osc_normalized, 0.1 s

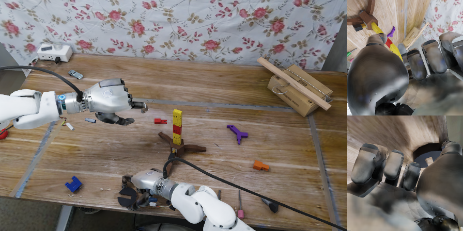R 345 130 9, -27 66 -71, -93 -37 1, 60, tips 25 -125 249, 24 -200 249, 29 -143 144, 51 -138 138, 63 -148 117. L 513 104 245, 36 -35 -87, 45 -75 49, 31, tips -44 149 230, -42 189 229, -14 157 133, 6 159 130, 23 168 117. Camera 36 -36 891, 60 4 -80, 6 -100 0

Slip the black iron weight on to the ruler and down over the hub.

[0.012, -0.003, 0.010, -0.006, -0.004, 0.002, 0.68, 0.000, 0.000, 0.000, 0.000, 0.000, 0.000, 0.000, 0.000, 0.000, 0.000, 0.000, 0.000, 0.000, 0.000, 0.000, 0.000, 0.000, 0.000, 0.000, 0.000, 0.000, 0.29, 0.000, 0.000, 0.000, 0.000, 0.000, 0.000, 0.000, 0.000, 0.000, 0.000, 0.000, 0.000, 0.000, 0.000, 0.000]
